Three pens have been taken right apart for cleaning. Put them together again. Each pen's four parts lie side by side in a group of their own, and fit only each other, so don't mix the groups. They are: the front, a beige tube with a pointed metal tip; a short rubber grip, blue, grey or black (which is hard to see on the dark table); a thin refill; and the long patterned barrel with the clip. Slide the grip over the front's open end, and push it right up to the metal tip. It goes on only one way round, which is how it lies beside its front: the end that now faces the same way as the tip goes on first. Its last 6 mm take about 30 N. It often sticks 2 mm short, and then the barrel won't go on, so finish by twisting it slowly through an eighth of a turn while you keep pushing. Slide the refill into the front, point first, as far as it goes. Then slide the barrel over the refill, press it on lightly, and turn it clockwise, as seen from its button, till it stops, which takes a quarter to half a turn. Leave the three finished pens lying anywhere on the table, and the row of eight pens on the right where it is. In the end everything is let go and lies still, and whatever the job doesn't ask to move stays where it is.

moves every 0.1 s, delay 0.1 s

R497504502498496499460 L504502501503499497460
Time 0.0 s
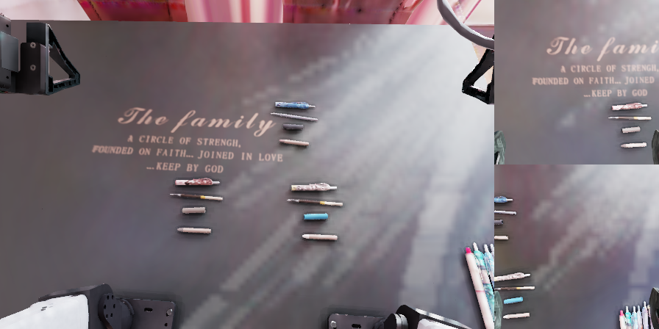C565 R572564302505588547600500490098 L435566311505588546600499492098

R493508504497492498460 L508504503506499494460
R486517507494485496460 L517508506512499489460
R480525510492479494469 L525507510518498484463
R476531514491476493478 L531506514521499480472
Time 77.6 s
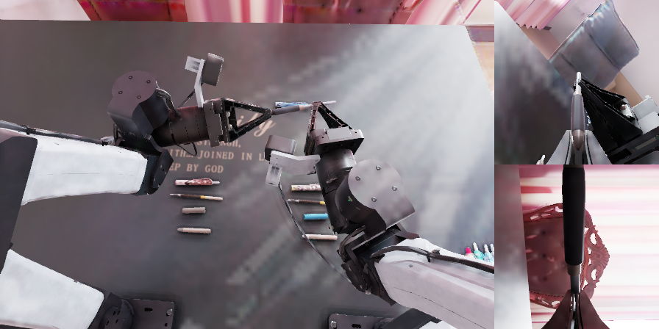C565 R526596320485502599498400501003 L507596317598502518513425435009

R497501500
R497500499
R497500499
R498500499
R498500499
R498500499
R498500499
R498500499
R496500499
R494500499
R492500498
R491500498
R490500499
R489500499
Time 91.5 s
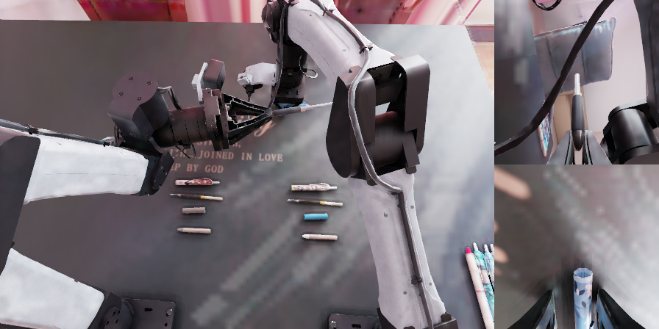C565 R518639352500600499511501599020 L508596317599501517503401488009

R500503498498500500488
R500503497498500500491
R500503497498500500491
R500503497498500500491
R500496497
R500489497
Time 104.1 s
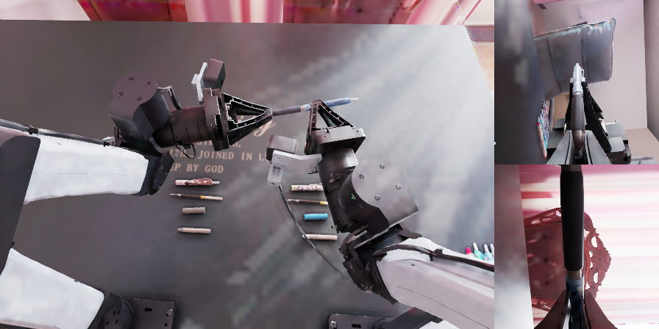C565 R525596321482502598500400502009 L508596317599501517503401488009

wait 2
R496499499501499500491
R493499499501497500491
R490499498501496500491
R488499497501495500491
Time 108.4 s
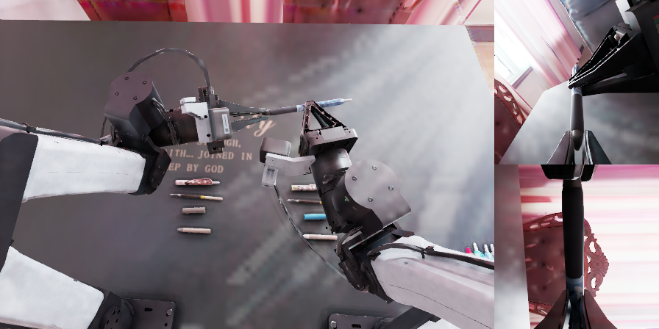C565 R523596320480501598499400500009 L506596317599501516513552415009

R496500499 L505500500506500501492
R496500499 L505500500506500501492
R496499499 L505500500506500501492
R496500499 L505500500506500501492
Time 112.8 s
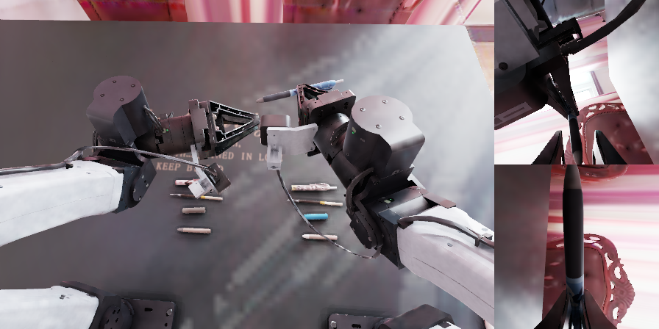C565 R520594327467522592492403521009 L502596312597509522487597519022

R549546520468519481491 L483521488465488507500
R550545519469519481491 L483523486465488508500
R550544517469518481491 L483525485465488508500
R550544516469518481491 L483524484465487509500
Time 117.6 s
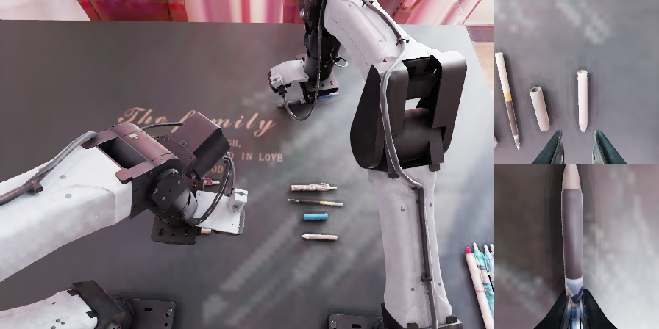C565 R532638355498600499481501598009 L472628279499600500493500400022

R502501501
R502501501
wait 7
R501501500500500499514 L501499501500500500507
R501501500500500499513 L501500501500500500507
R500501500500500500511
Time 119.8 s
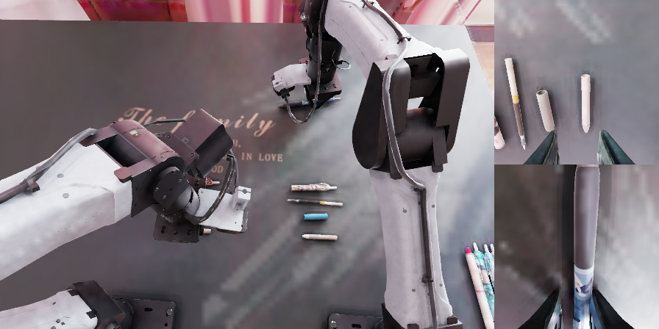C565 R536639352504600496488504599021 L473626280500600501493501400028

R485459504519522519500 L498509495
R483461508520522520500 L498506496
R483463508519522521500 L498505496
R483465507519522522500 L497505496
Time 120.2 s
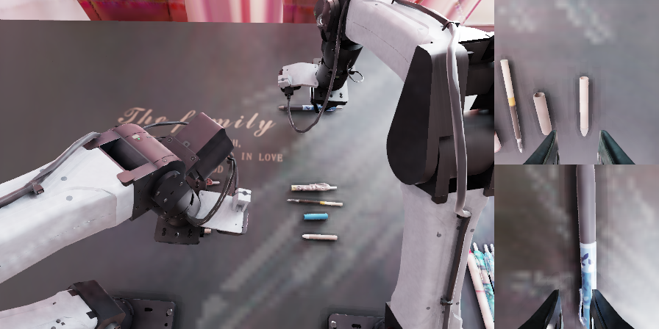C565 R536634347495600506509494599021 L473627280500600501493501400028

R483464506518521522500 L497505496
R483463505518521523500 L498504496
R482461507518520523500 L499503497
R483461505518520524500 L499502498
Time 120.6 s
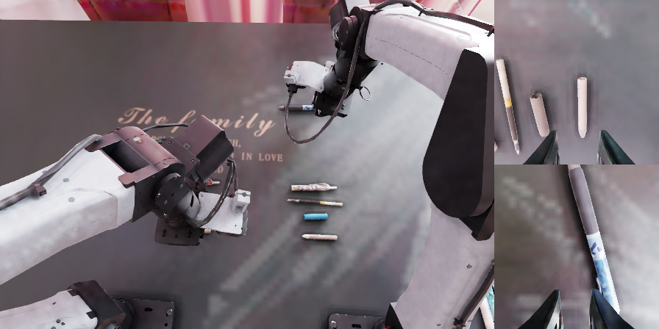C565 R536632343486598516529489595021 L473628279500600501494501400028

R483460505518519525500 L499501499
R483460504517519526500
R483459504517518527500
R483458504517517527500
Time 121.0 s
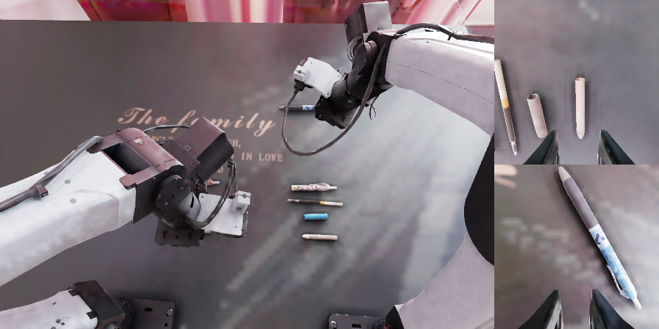C565 R535628339476592530554487583021 L473629279500600500494500400028

R483458503517516528500
R483457502517515528500
R484456502517515529500
R484456501516513529500
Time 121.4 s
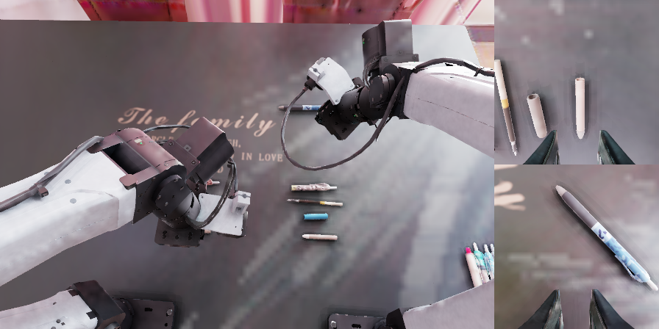C565 R535625334467584543571493570021 L473629279500600500494500400028

R484455501516512530500
R485454500516511530500
R485453498516510531500
R485452497516508531500
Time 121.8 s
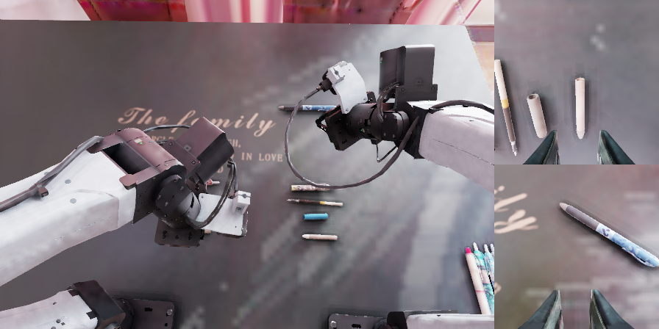C565 R534622330459573554583506556021 L473629279500600500494500400028

R485451496516507531500
R485451495516505532500
R485450493516504532500
R486450491515502532500
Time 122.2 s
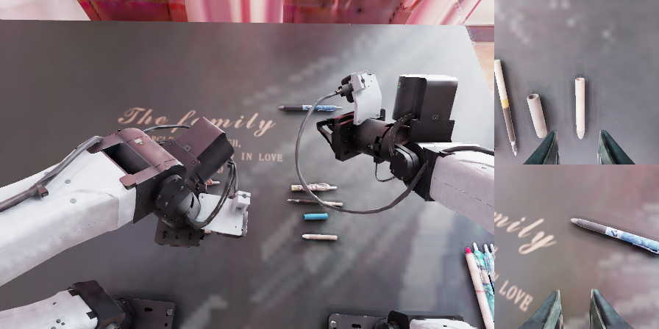C565 R533618325450559564586525544021 L473629279500600500494500400028

R486448490515501532500
R487447489515499532500
R487448486515497531500
R487448484514495531500
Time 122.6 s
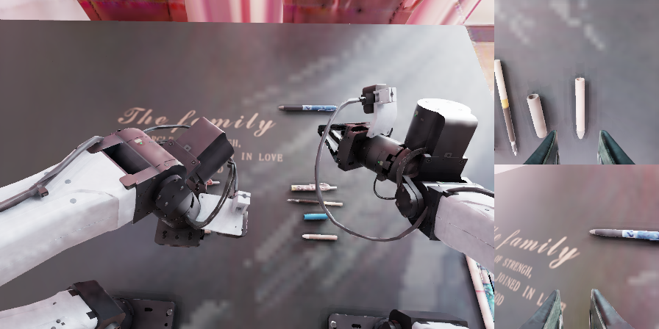C565 R533614320443542570580547537021 L473629279500600500494500400028

R487448483514493529500
R487451487514493522500
R488453488514491519500
R489455487514491516500
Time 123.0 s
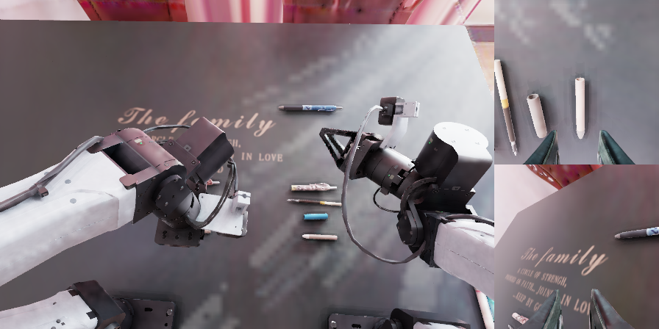C565 R532609316436526573567565535021 L473629279500600500494500400028

R490460486513491515500
R490465486511491513500
R490468489511491509500
R491470489510491508500
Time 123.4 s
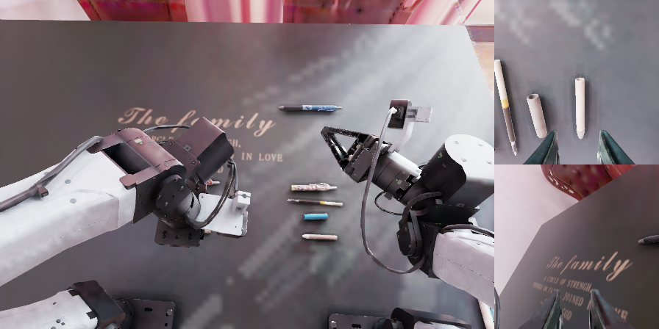C565 R531604314433515572557573538021 L473629279500600500494500400028

R492472488510491507500
R492474486509491508500
R492476487509491506500
R492476489510492503500
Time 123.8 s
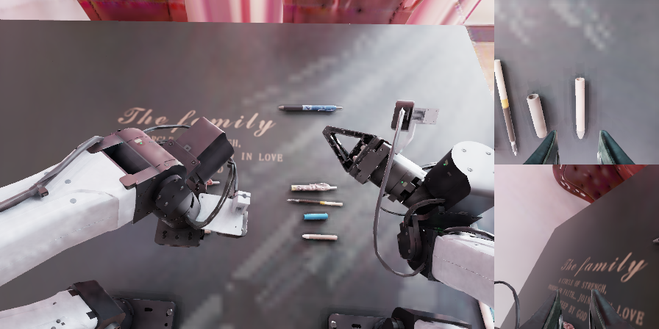C565 R531602312430509571549578539021 L473629279500600500494500400028

R492477491510493501500
R493480492510494499500
R493481493510494499500
R493482493510494499500
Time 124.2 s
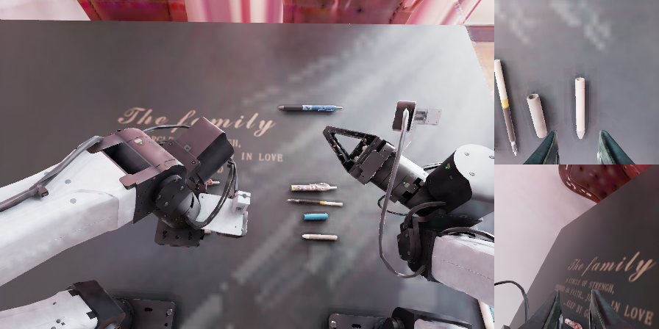C565 R531600311428506569546579540021 L473629279500600500494500400028

R494483494509495499500
R496488495507497499500
R498493497504498499500
R499498499
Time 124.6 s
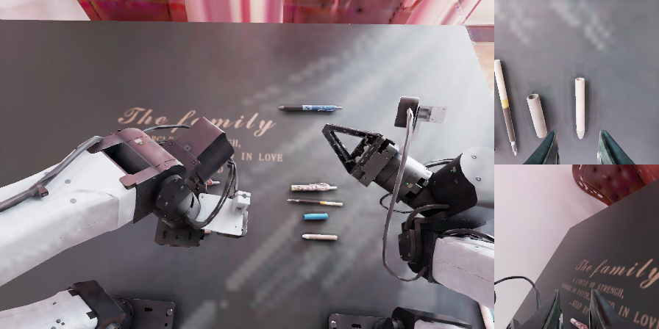C565 R529596310425501566544575549021 L473629279500600500494500400028

hold
R501501501
R501502502
R501502501
R501502501
R501502501
R501502501
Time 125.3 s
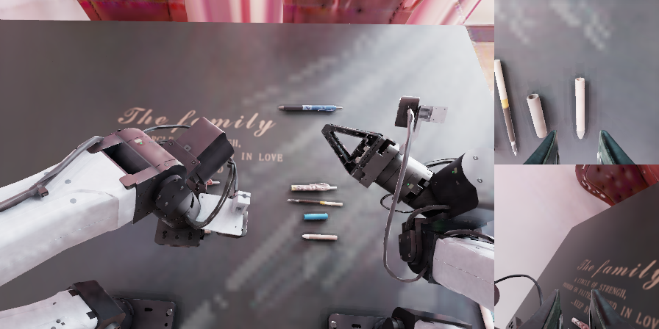C565 R529596309425500566544575550021 L473629279500600500494500400028

hold
hold
L501500500
L502500499500499500500
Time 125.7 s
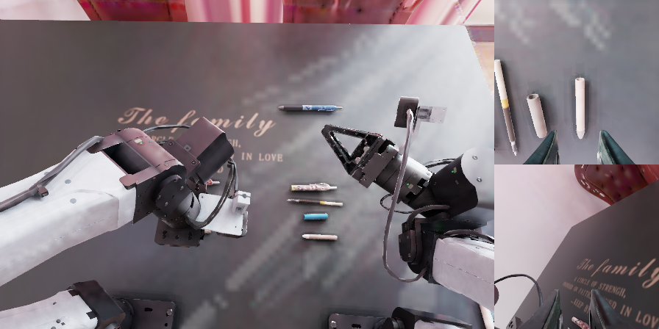C565 R529596309425501566544575549021 L473629279500600500494500400028

L502500498
L502500498
L502500499
L501499499
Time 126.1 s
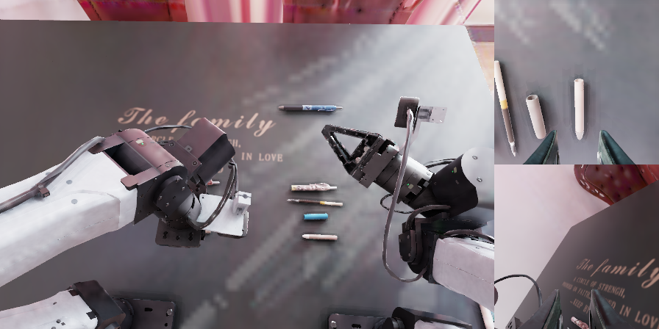C565 R529596309425501566544575549021 L473629279500600500494500400028

hold
hold
hold
hold
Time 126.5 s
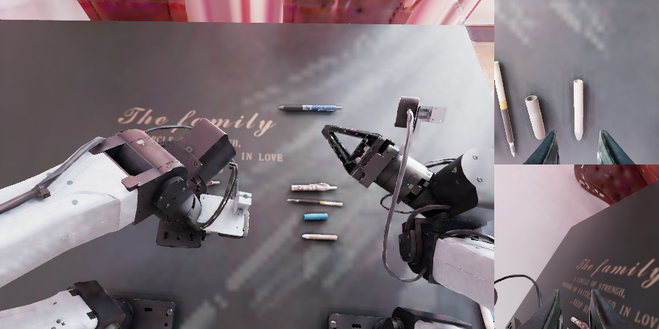C565 R529596309425501566544575549021 L474629278500600500495500400028

hold
L500505500
L501511500
L501519500
L501523499
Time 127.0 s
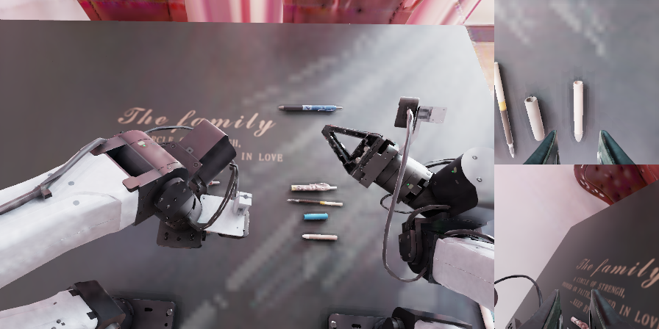C565 R529596309425501566544575549021 L474630278500600500495500400028

L501520501
L503517503
L503515504
L502515503
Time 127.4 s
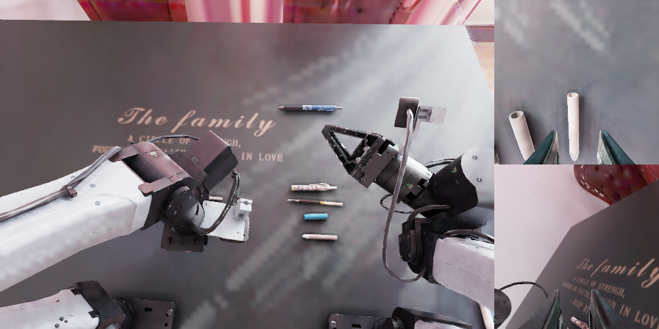C565 R529596309425501566544575549021 L473635277499600499495499400028

L502513502
L502512503
L501512502
L501513501
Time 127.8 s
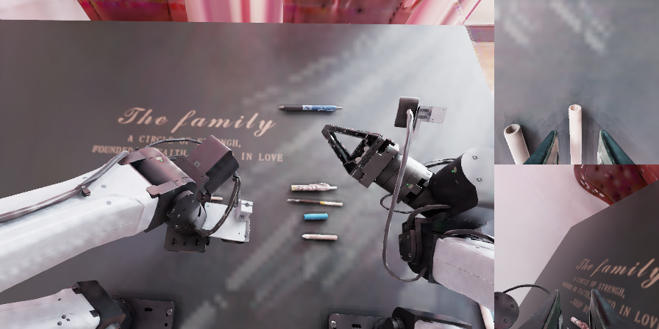C565 R529596309425501566544575549021 L474638278499600500495500400028

L500510501
L501507502
L501504502
L500504501
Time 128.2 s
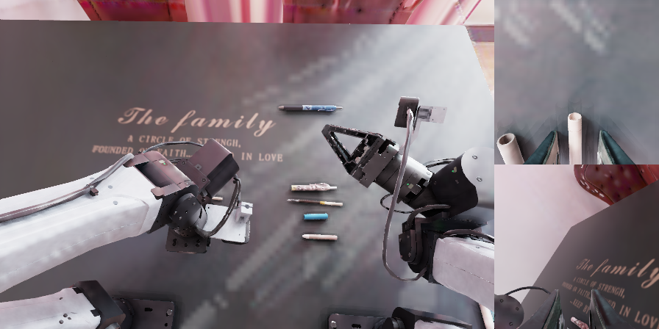C565 R529596309425501566544575549021 L474640278499600500495500400028

L500504500
L500504500
L500504500
L500504500
L500504500
L500504500
L500504500
L500504500
L500504500
L499504500
L500504500500500500472
L500504500500500500472
L499504500500500500489
L499501499500500500494
